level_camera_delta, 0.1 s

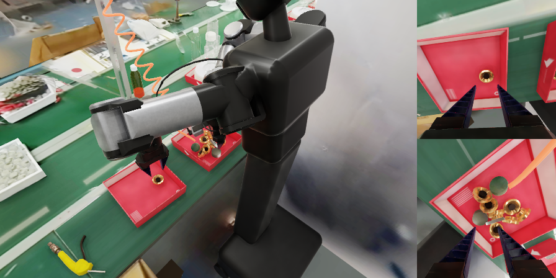R 50 881 794, -3 100 5, -27 -6 96, 52. L -190 866 631, 0 100 0, 79 0 61, 52. Camera 942, 1 73 68, 100 -2 0

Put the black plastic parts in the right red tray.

R497500512506465502511 L500500500500500500501
